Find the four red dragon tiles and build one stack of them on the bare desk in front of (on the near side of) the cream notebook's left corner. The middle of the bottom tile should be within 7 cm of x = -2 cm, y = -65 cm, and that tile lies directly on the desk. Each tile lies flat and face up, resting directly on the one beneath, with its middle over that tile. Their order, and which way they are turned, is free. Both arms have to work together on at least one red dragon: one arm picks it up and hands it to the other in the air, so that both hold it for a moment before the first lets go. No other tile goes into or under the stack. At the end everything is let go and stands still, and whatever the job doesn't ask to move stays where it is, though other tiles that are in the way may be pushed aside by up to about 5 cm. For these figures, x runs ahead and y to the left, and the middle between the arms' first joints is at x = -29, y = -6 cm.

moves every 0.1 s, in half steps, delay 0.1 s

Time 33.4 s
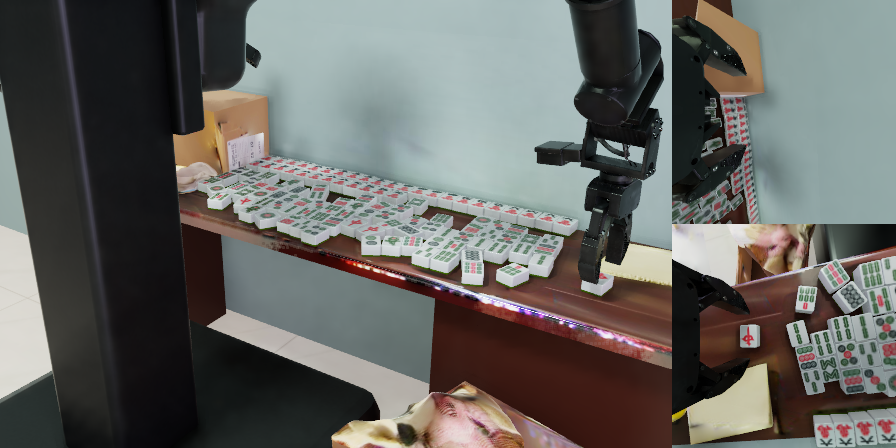C522 R608629505500600501569499573056e564500467 L454567641554556563575501434082e370559553

R498502497
hold
hold
hold
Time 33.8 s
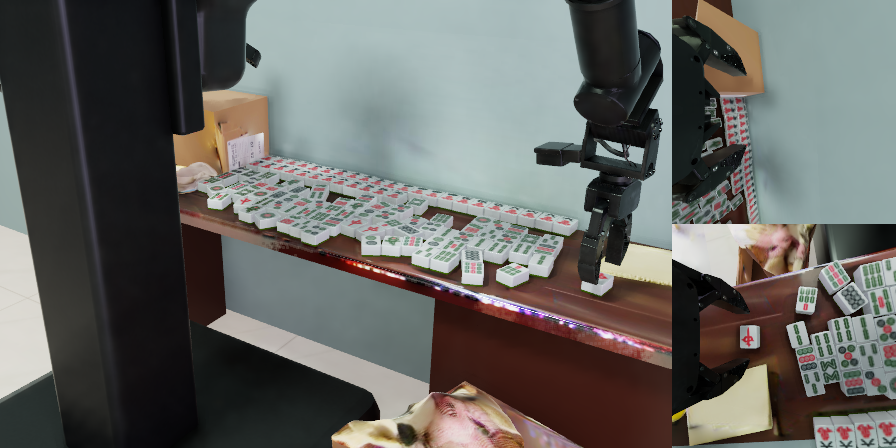C522 R608629505500600500569500573056e563499467 L454567641554556563575501434082e370559553

hold
R500488500
R498474501
R479464518503502498500
R455462536505500496500
R422472556508498497500
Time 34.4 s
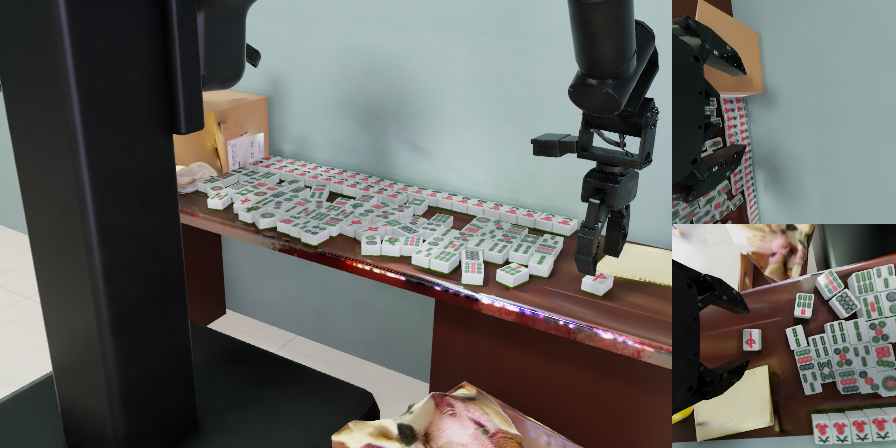C522 R603623506501600500569499572056e562497463 L454567641554556563575501434082e370559553

R407478567508498497500
R388486574508496497500
R381488578509496496500
R370492580508496497500
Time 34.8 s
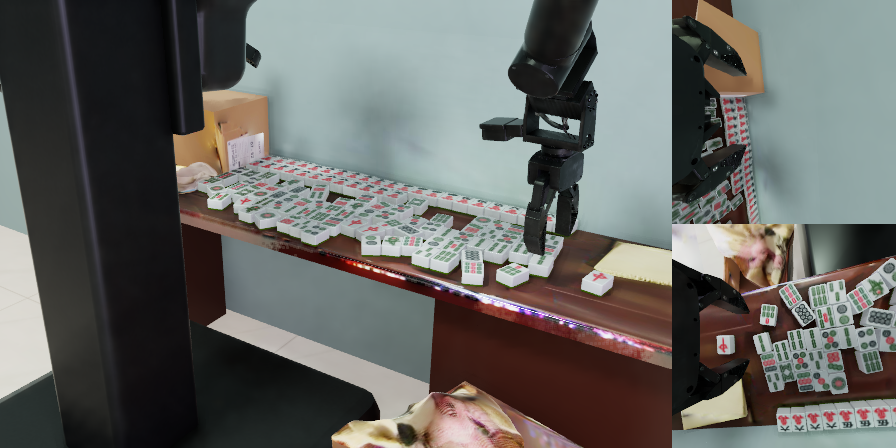C522 R586620517505600504569494572056e561495461 L454567641554556563575501434082e370559553

R365496580508496497500
R363498580508496497500
R363496574508496497500
R366494578508496497500
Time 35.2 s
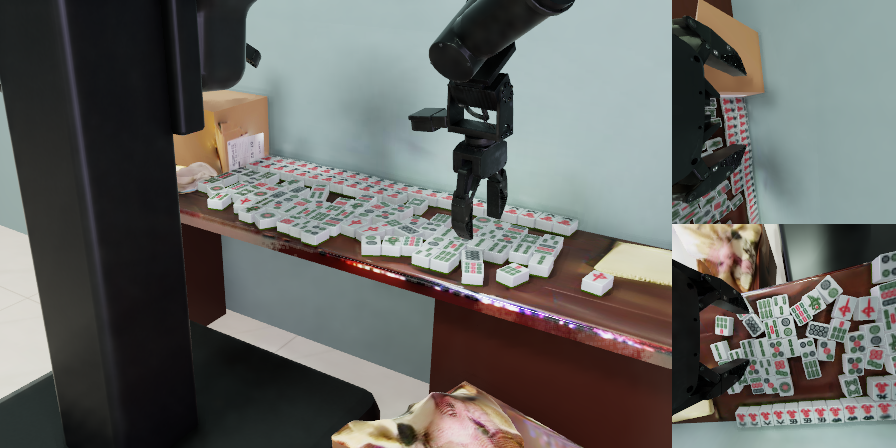C522 R557620534509599509568487572056e564504472 L454567641554556563575501434082e370559553

R370494580508496497500e499602586
R374494582508496494500e475628586
R365498573508500497500
R384496569508498497500
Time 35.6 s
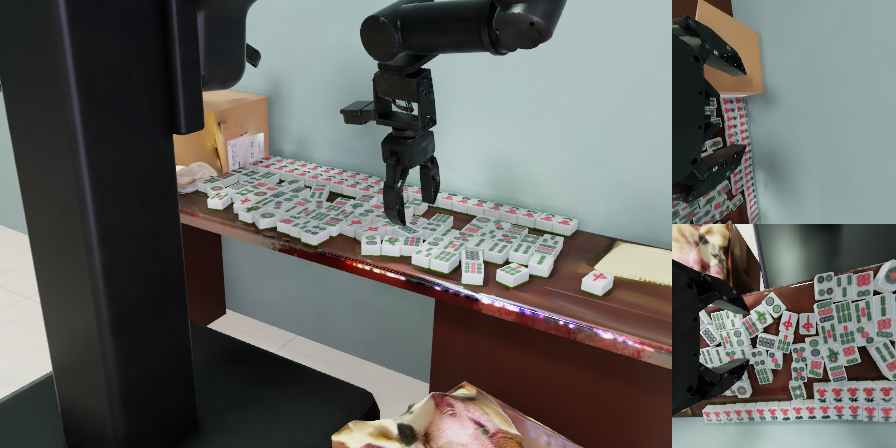C522 R529620548511598513566483573056e563522491 L454567641554556563575501434082e370559553

R409492573507498492500e471542639
R429490565505498494500e473530615
R448492551504500495500e475520586
R484498529
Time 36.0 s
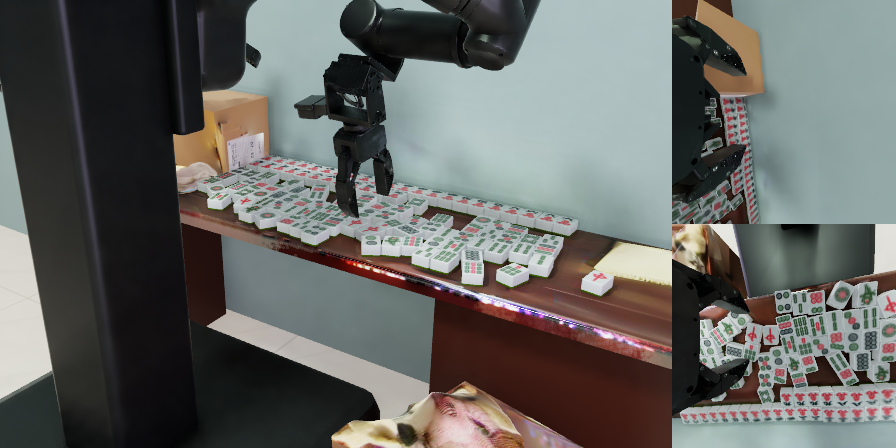C522 R514619558514598516565479573056e558530508 L454567641554556563575501434082e370559553

R504502509
R504500505
R502498503
hold
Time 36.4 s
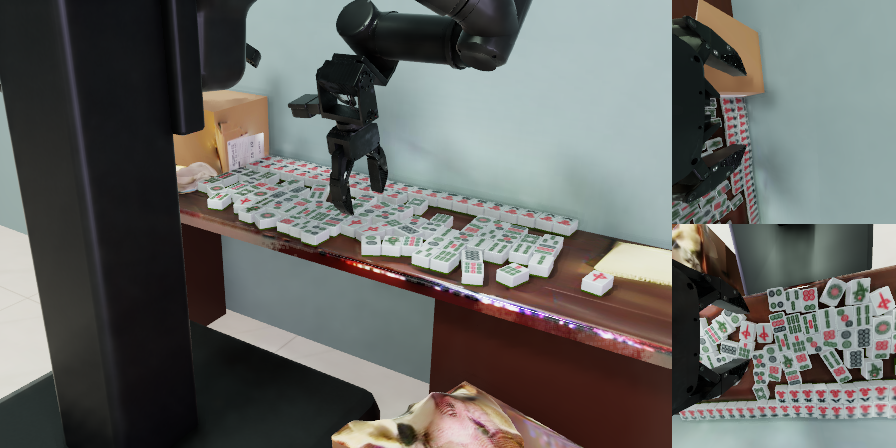C522 R515619559514598516565478573056e557531512 L454567641554556563575501434082e370559553

R502498503
R502498503
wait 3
R493510508
R485518514
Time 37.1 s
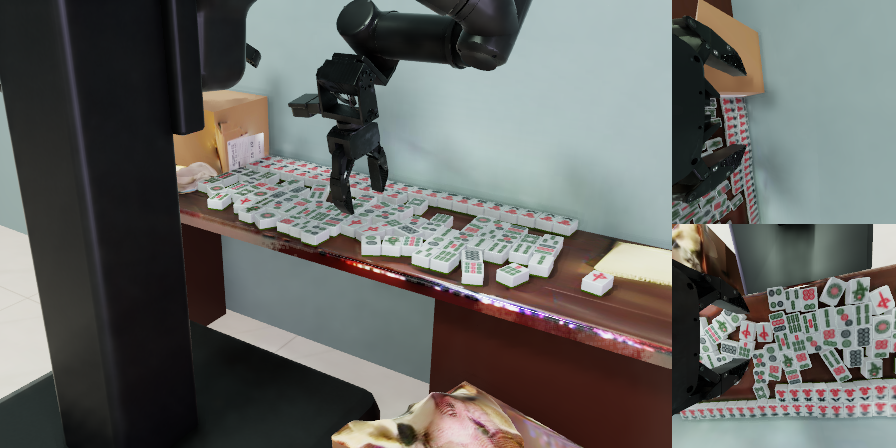C522 R515619560515597517565477573056e557531513 L454567641554556563575501434082e370559553

R477536512
R478550511e491500532
R484544499e499488528
R502532499
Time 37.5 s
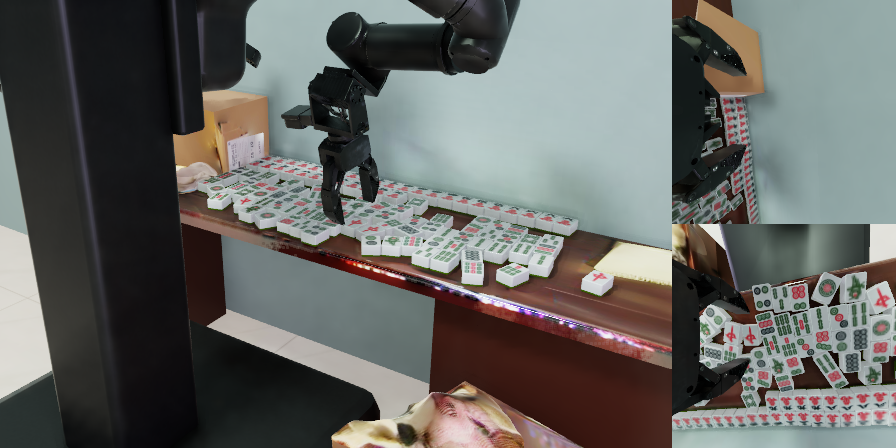C522 R511627563514598517565478572056e555532517 L454567641554556563575501434082e370559553

R502522496
R498516497
R498512497e507480520
R498508497e508474524
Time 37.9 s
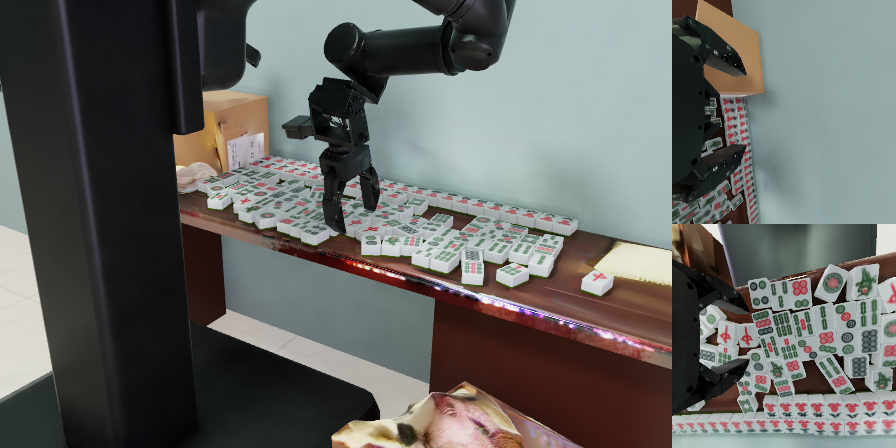C522 R510631562514598516566479572056e555531519 L454567641554556563575501434082e370559553

R506502501
hold
R495502496
R494502495
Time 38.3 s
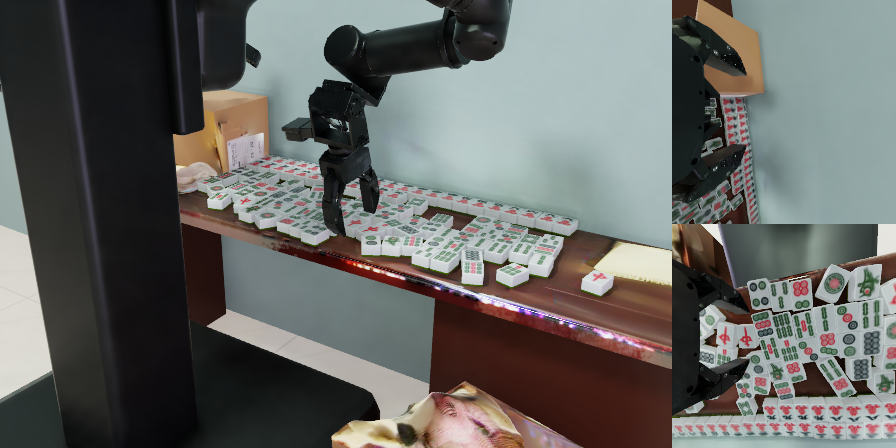C522 R511631562515597517565478573056e556528522 L454567641554556563575501434082e370559553

R490502490498498501500
R488502487496498505500e504486512
R486498485490498510500e509472518
R493494490484496512500
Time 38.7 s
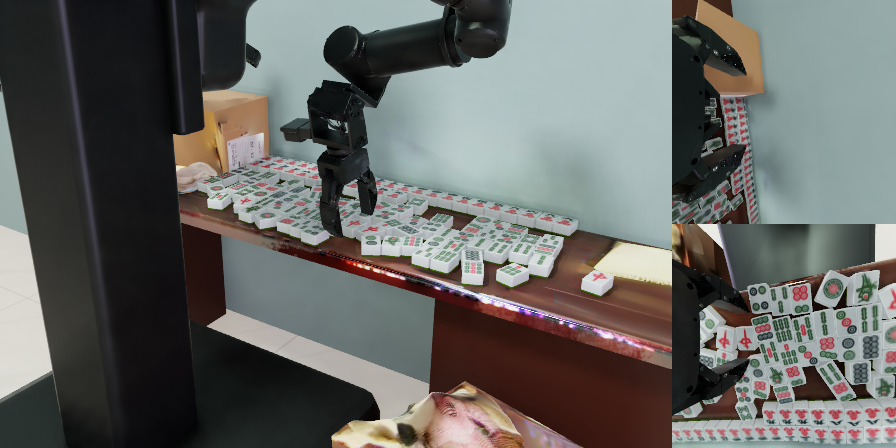C522 R509631560511599513566483574056e556526523 L454567641554556563575501434082e370559553

R494492495484496515500
R499492498485498514500
R500494497487498510500
R502498499492498506500
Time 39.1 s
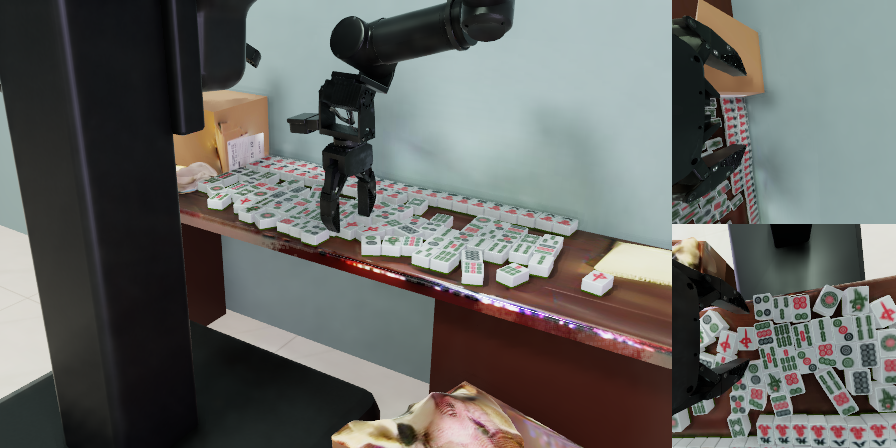C522 R508630559501600502565498576056e558521526 L454567641554556563575501434082e370559553

R502500499497498502475
R502500499500500500475e502488509
R499500498500500500480e500490507
R500500497500500500487
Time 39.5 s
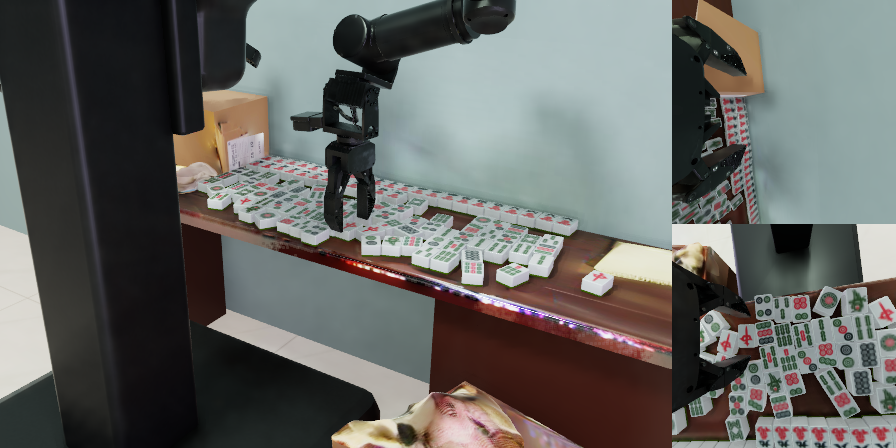C522 R508629559500600501565500576045e558519527 L454567641554556563575501434082e370559553

R499500498500500500487
R498502497498500501487
hold
hold
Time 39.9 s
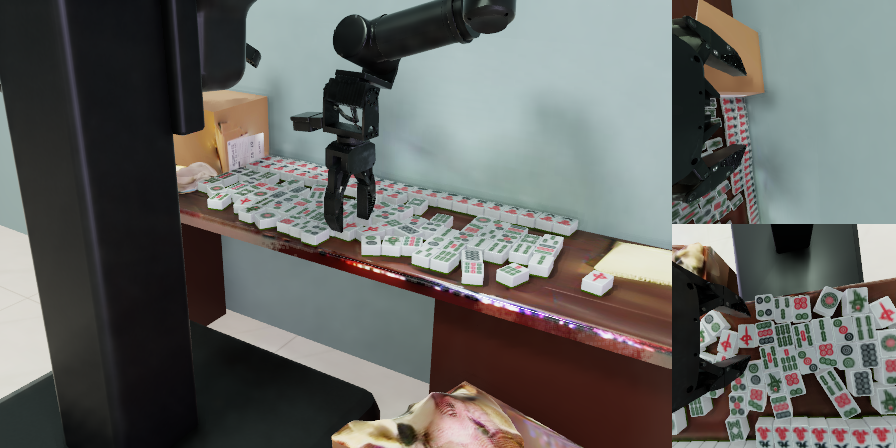C522 R508629559500600500565500576045e558519527 L454567641554556563575501434082e370559553

hold
hold
R500486500
R500474500
R505456504
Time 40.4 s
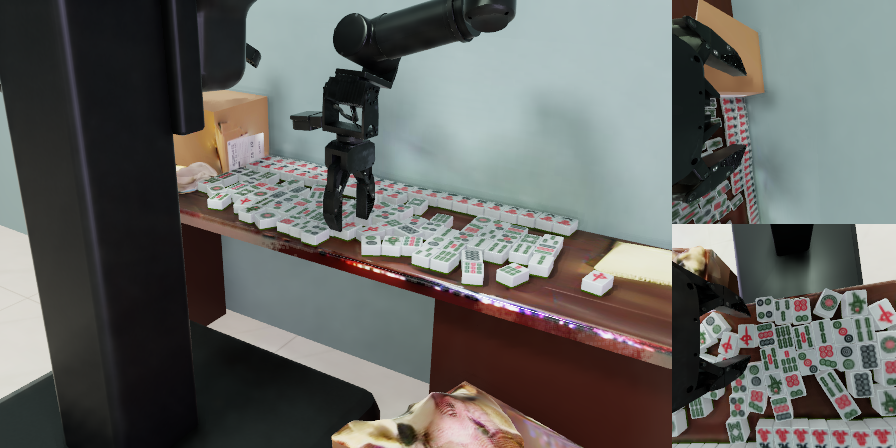C522 R508628558499600500565501576045e559518527 L454567641554556563575501434082e370559553

R507446502
R533450490
R560458477e537444453
R591474455e543440418
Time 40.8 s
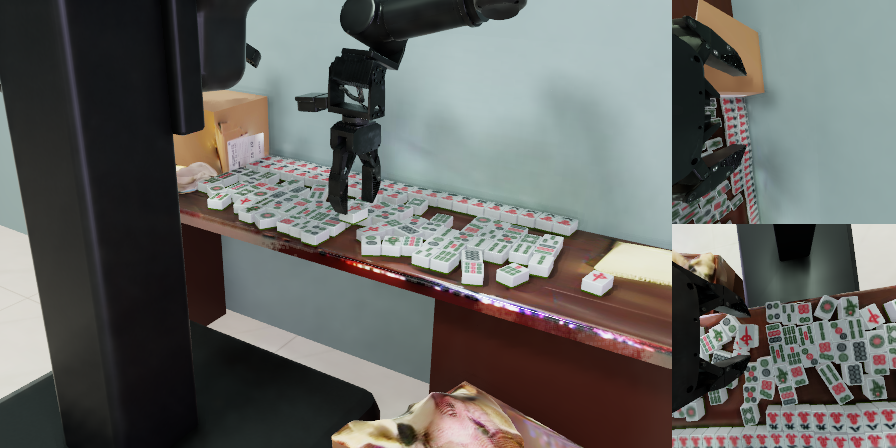C522 R512619556499600500565501576045e563512522 L454567641554556563575501434082e370559553

R608486444502502499490
R616496428
R618500427
R621500425500504500490
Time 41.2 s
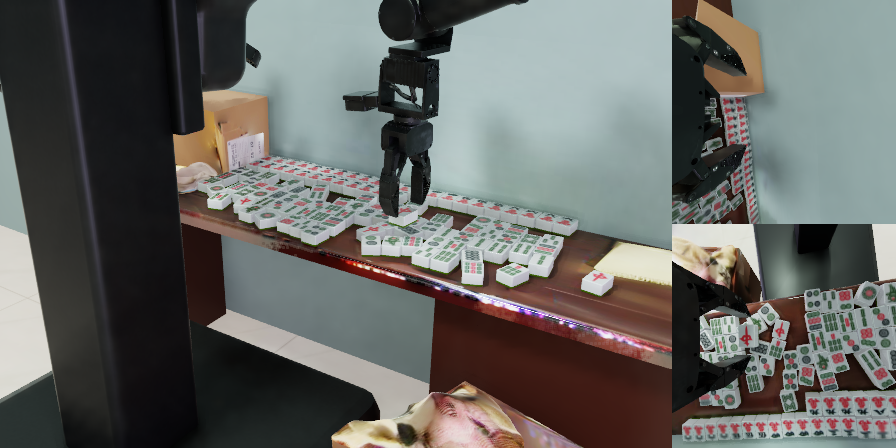C522 R539617544500600501566499576045e569500496 L454567641554556563575501434082e370559553

R620502423
R621504425498504501490
R625504427497506500490
R629504429499508498490
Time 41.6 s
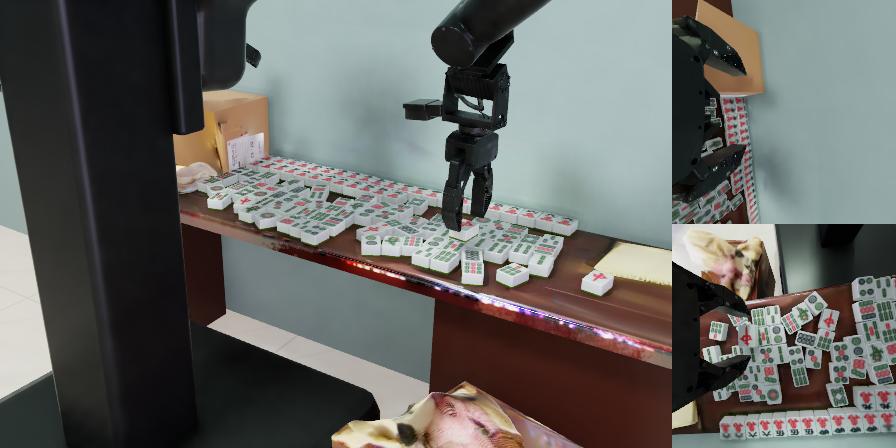C522 R564618529499600501567500575045e566495471 L454567641554556563575501434082e370559553

R629504432502506499490
R616502438
R605500447499506498490
R573498468e500492500
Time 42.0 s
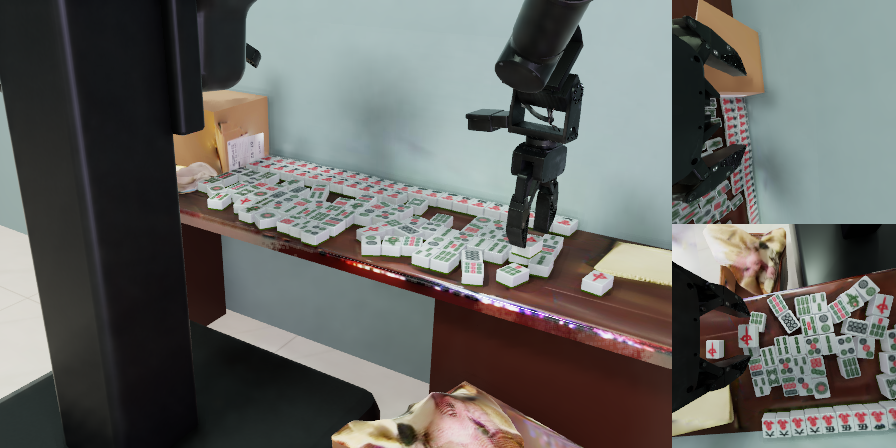C522 R586619516498600501568501573045e560496459 L454567641554556563575501434082e370559553

R552498479
R520500490
R509500496
hold
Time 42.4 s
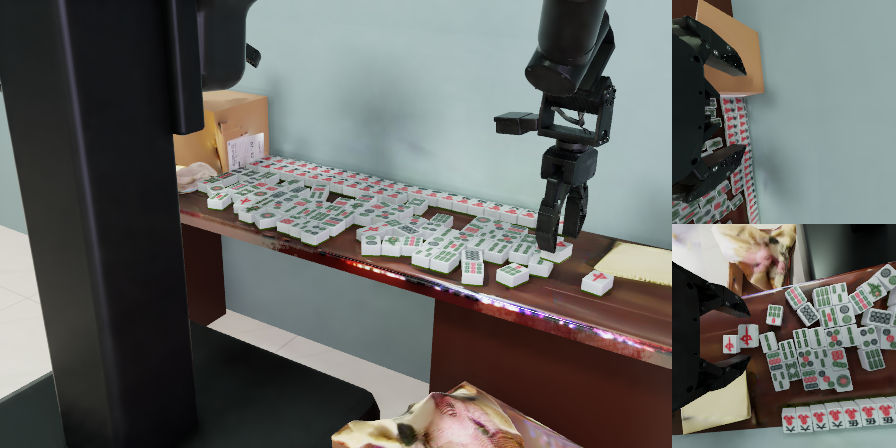C522 R592619513499600501569500572045e560496459 L454567641554556563575501434082e370559553

hold
R512500496
R523500490
R546500475
R563502468
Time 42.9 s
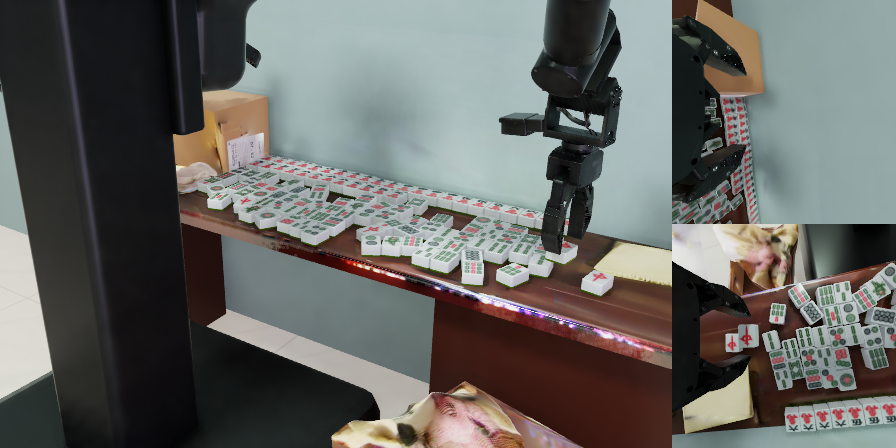C522 R596619512499600501569500573045e561496460 L454567641554556563575501434082e370559553

R565504467
R553508471
R534514479
R522518486
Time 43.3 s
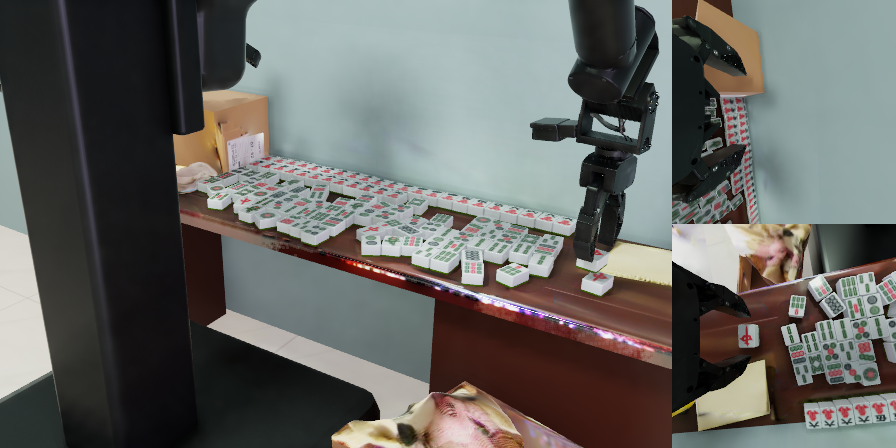C522 R606620507499600501569500572045e562496463 L454567641554556563575501434082e370559553

R510516493
R504512495
R500508497
R500506497
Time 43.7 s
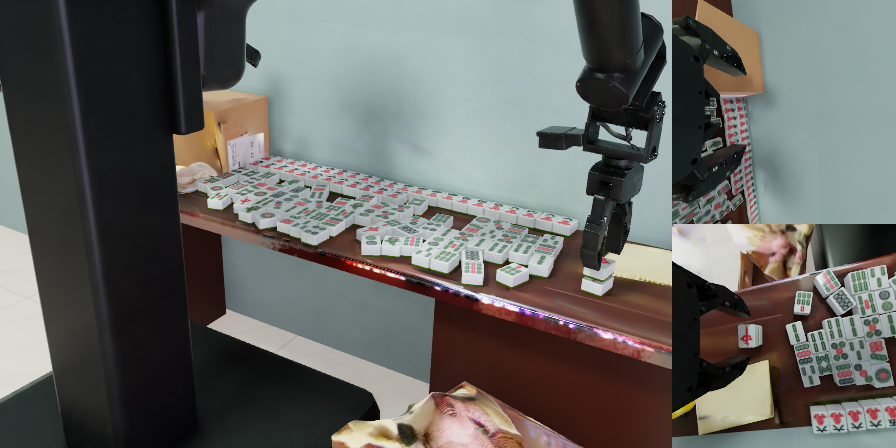C522 R608623506499600501569500572045e563496465 L454567641554556563575501434082e370559553

R502504499502502499514
R500502500502502499512
R499500498500500500510
R499500498500500500505
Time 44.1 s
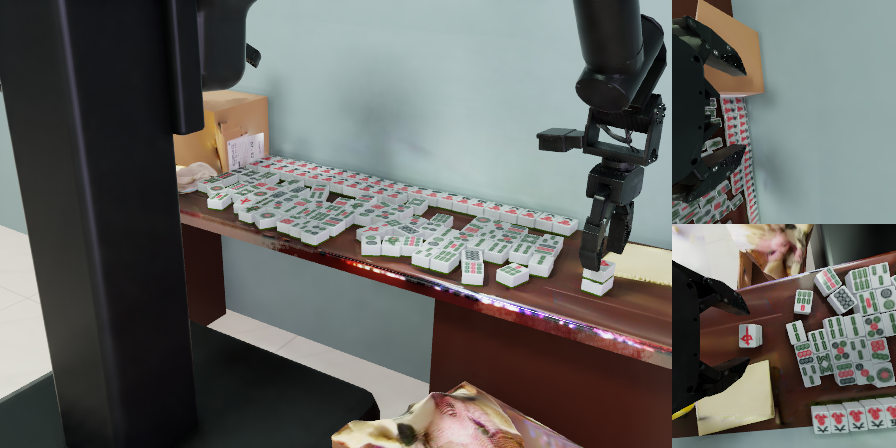C522 R608624506500600501570499572055e563496466 L454567641554556563575501434082e370559553

hold
hold
hold
hold
R500486500 L500508493499504506473
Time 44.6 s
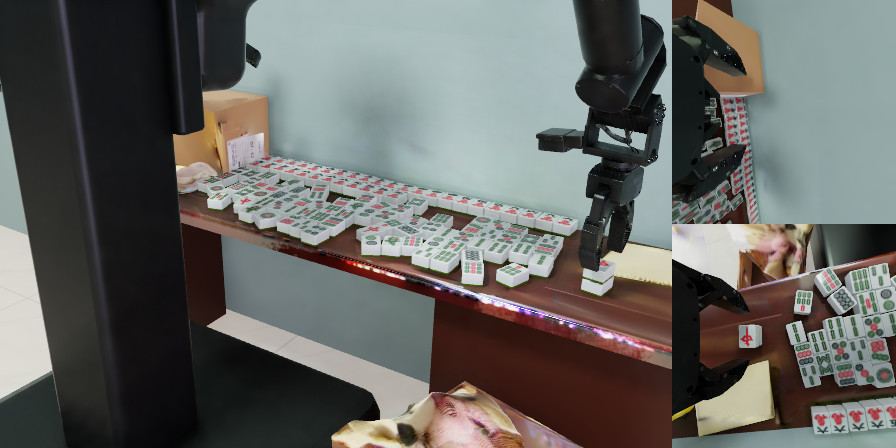C522 R608624506500600501570499572056e563496465 L454567641554556563575501434082e370559554

R498472501 L498518484500510510473
R479464518500512500500 L498536464500522520476e436470538
R458462531502524499500 L496556448498532531487e424458559
R429472548503536500487 L493576433497540542500
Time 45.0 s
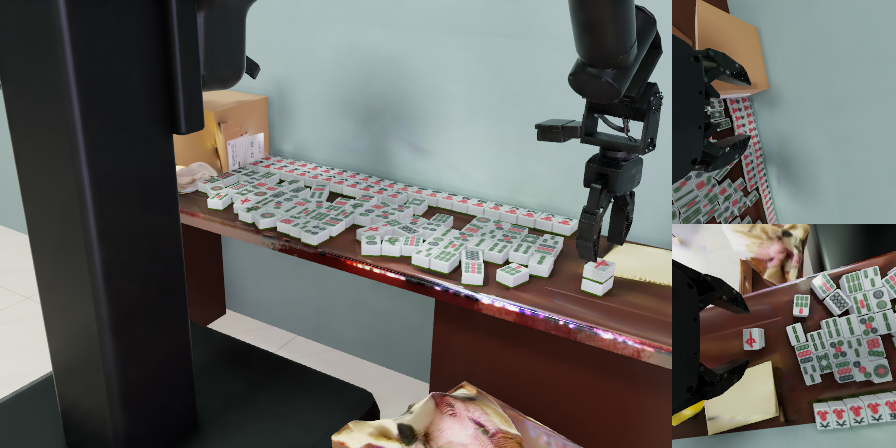C522 R604618506501600500576500565056e561496461 L454574635554564555565511424055e362554561

R413482555504544502487 L493584423497546547500
R401490561503546500489 L495584419497548547500e478462604
R397494559500550500495 L493586420499548548500e497458630
R400496560501548502500 L493586423499548548500
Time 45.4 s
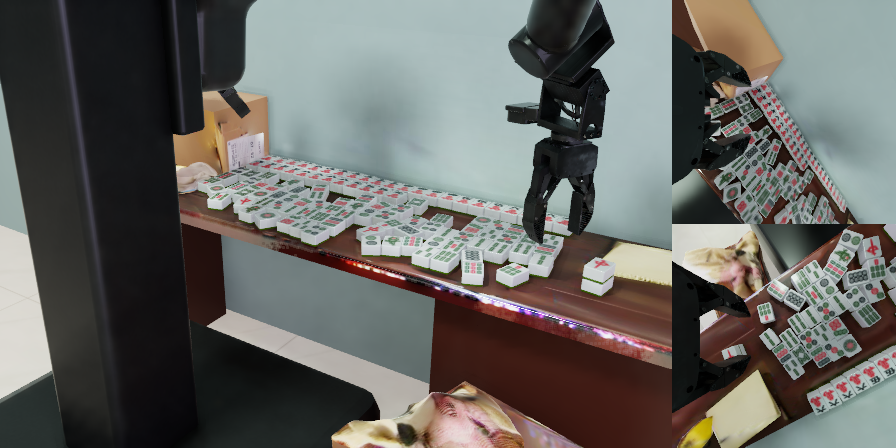C522 R587616515500600501593500536044e561495461 L452589620546580540535525410055e356547577

R441496539500528500500 L495550456499530528500
R451498534500528497500 L497548455499530528500e541468595
R456498528500526497500 L497534470498520521500e532470576
R444498532499530498500 L493554453497530530500
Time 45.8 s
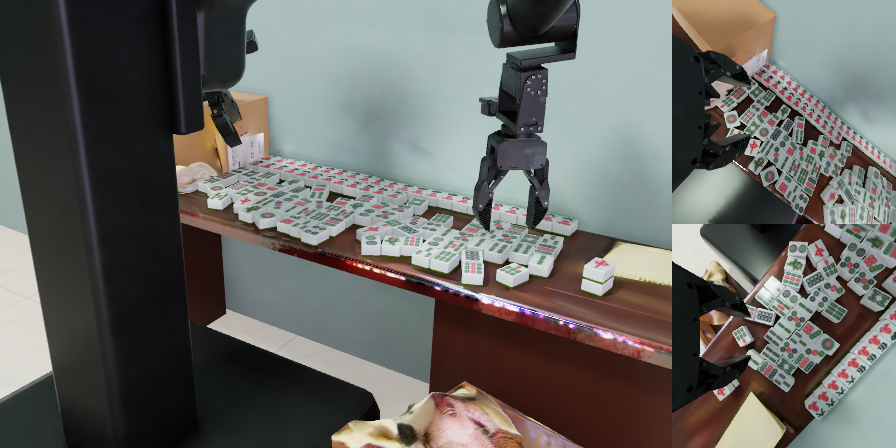C522 R571616524500600501600500509044e565494470 L451602608533590528505528404055e363541600

R454500525498526501500 L497536472501522522500
R442502536500534500500e506516525 L497550450497530530500e578490561
R413504547499552498500e506524525 L495560449499534536500e600486567
R393506554500556500500 L492568439499540538500
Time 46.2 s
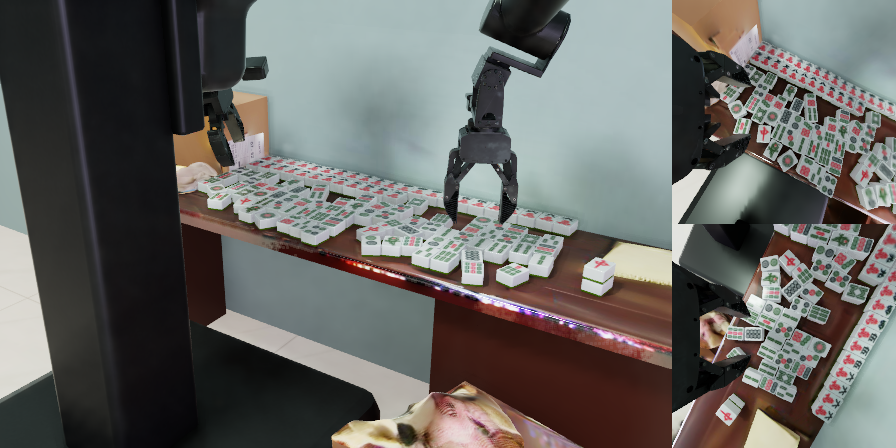C522 R556616532500600500598500478044e567496476 L450612599518596522480525405055e376539610

R393504554501556502500 L495546464500528527500
R389504552501558502500 L496528478500518517500
R387506552498556501500 L498512494500508507500e528482521
R382506546498556504500 L499504498e514478522
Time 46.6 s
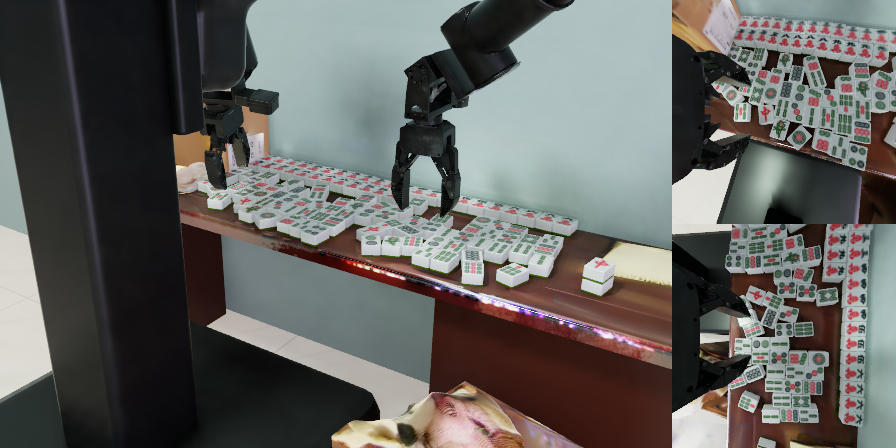C522 R535616544501600500579499439044e568503484 L449619592508598519463520409055e389538617

R395502543500550503500e493558548 L501498504
R407502537500544503500e487564547
R433502527500530503500
R456500515498518501500 Le511472522
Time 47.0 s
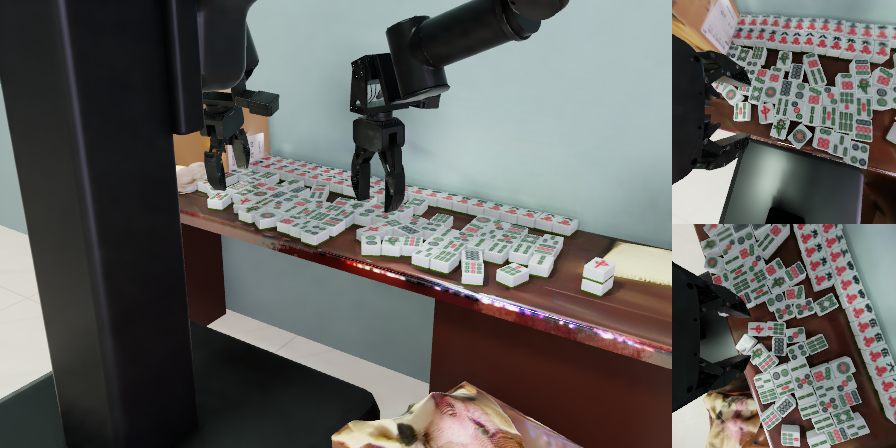C522 R517617552500600500556500417044e567512493 L449619593508598520463521410055e391535619

R482500506500508500500 Le511472522
R491500502 L499498508
hold
hold
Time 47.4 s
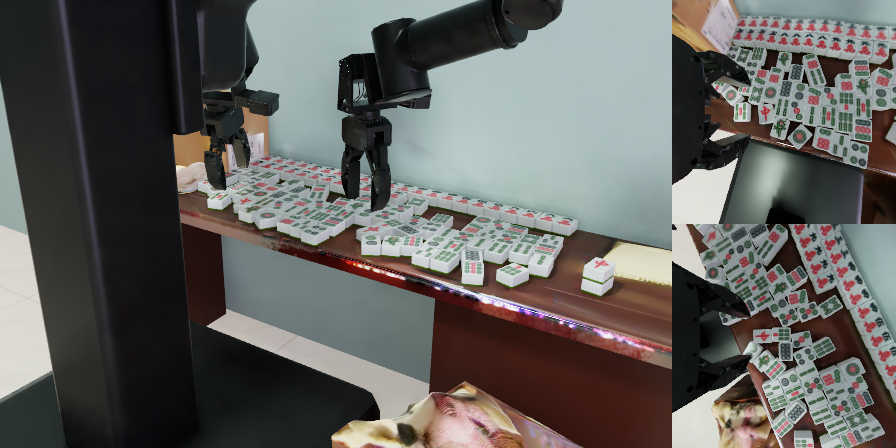C522 R515617553500600500553500415044e567515496 L449619593508598520463521410055e392533621

hold
hold
hold
hold
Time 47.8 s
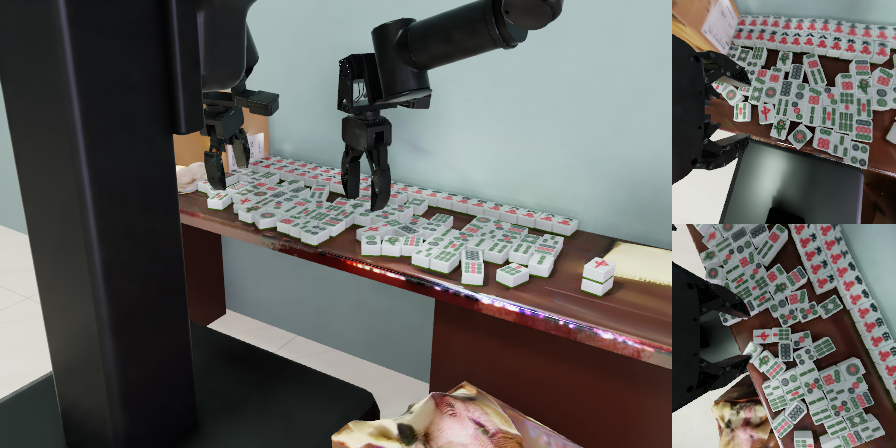C522 R515617553500600500553500415044e567515496 L449619593508598520463521410055e392533621

hold
hold
R505512504 L509510496
R512522509500498500500 L518520491
R520536510499496498500 L520536487
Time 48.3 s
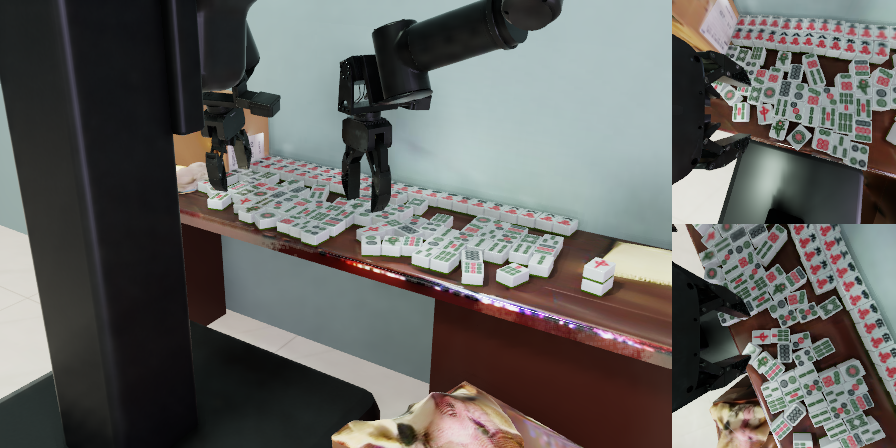C522 R515619554500600501554501416044e566515497 L451621593508598520463521410055e394533621

R524546512499494498500 L519548488e534502502
R518542507 L508542491e529490508
R510532500 L501530504
R502522499 L498522504
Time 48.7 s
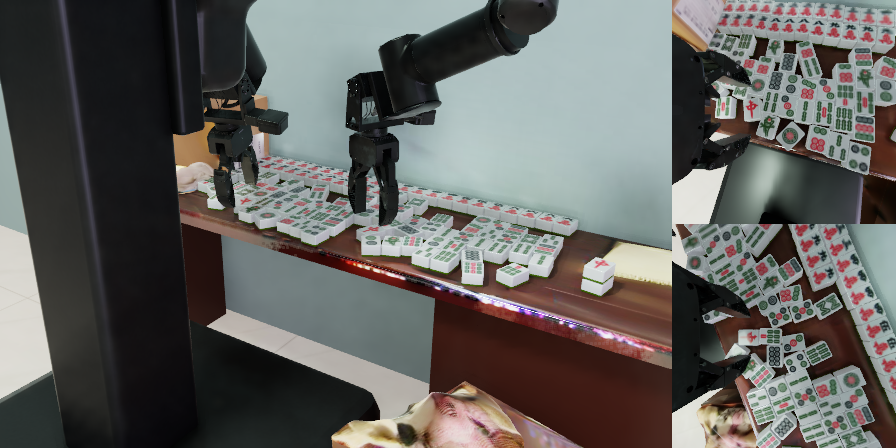C522 R519626556500600500556500417044e566517499 L453629591508598519463521409055e398534621

R502516499 L500516500
R502510499 L500510497e513490508
R502506499 L500506497e516484511
R500504500500500500477 L499504498
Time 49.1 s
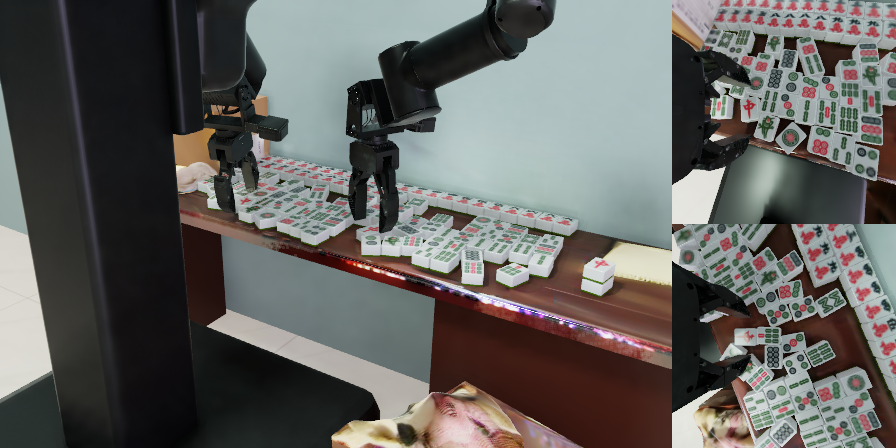C522 R519629556500600500556500417044e565518500 L453631591508598520463521409056e399533621

R500502500500500500477 L497504500
R500500500500500500482 L497504500
R500500500500500500487 L497504500
R500500500500500500487 L497504500
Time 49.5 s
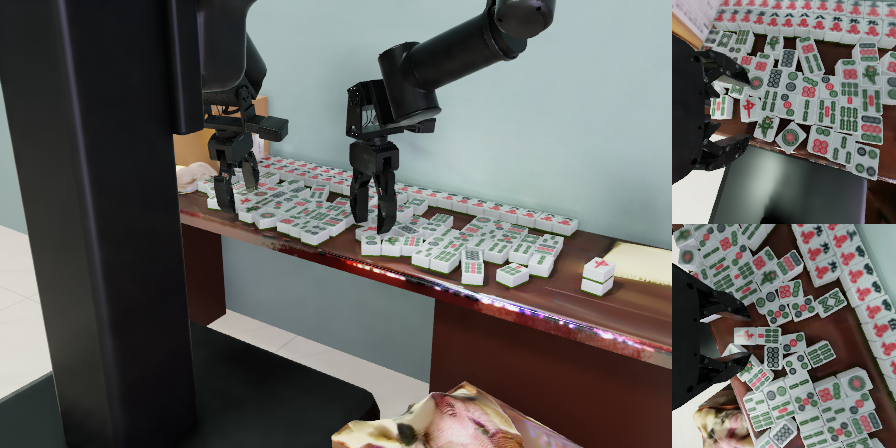C522 R519629556500600500556500417034e565518500 L453631591508598520463521410057e400532622

R500500500500500500487 L497504500
L496504495
L494504492
L492504486498498501500
L491504482495496504500
L493500480485494506500e507486510
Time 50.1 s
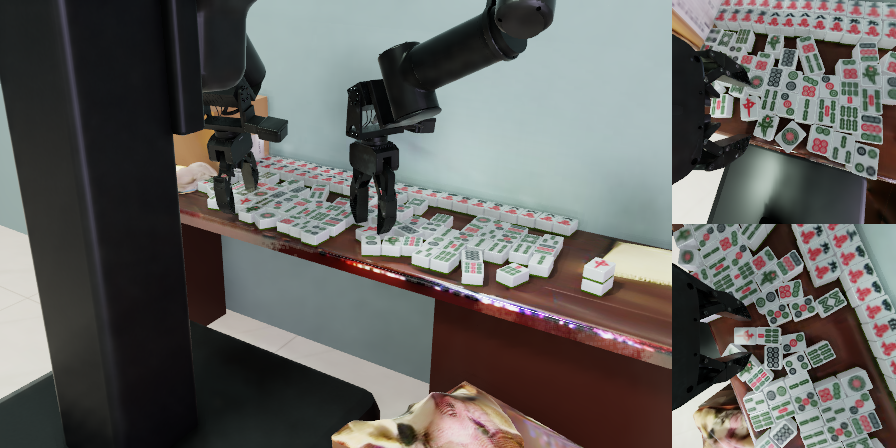C522 R519629556500600500556500417034e565518500 L452631589507598519464520409056e400532622

L499496486480490507500e506476515
L500492497482490506500
L498494494482490506500
L502494499486492505500
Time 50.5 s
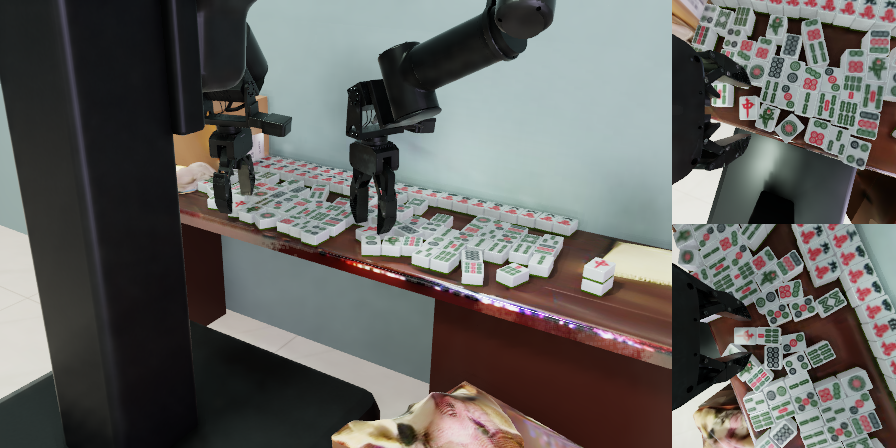C522 R519629556500600500556500417034e565518500 L451630586502600504469504405056e400529624

L503496500491494504500
L501498502497496502476
L500498503500498500476
L501500502500500500482
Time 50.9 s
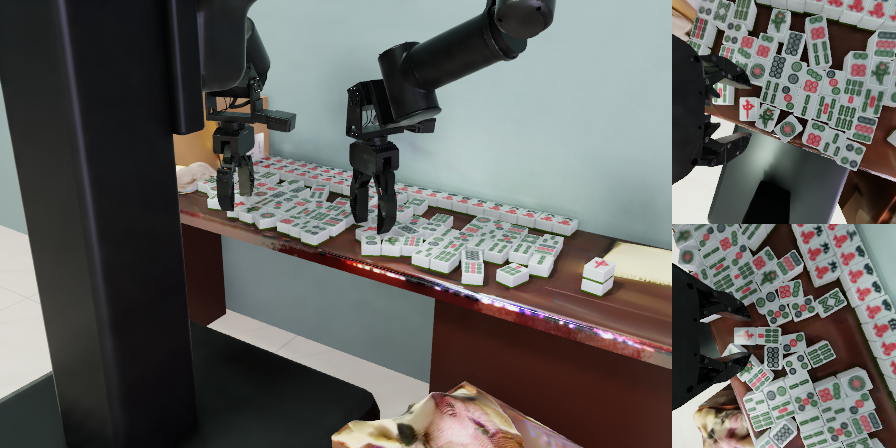C522 R519629556500600500556500417034e565518500 L451630586500600500472500404048e400528625

L501500502500500500488
L502500499500500500488
L500500500500500500488
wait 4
R500486500
R500472500
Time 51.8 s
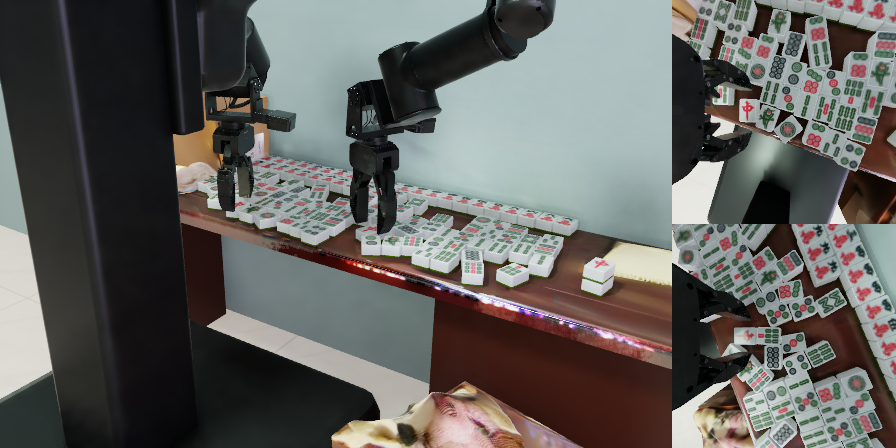C522 R518628555500600500556500417034e566517499 L452630586500600500472500404045e400528625

R503454500
R504442502
R532446489500498500490
R556452475501494502490
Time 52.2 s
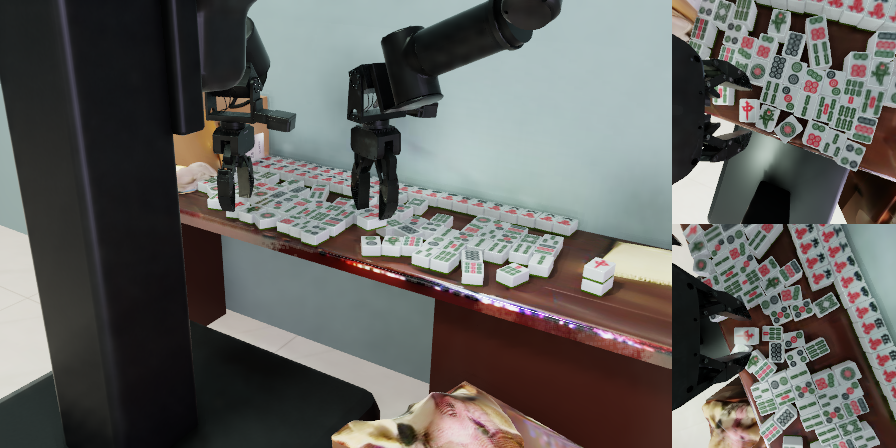C522 R521619553500600499557500418034e567512493 L451630586500600500472500404045e400528625

R592468456502494499490
R611478448502492499490
R628488437500492497490e486456408
R635490437500492497490e482464419
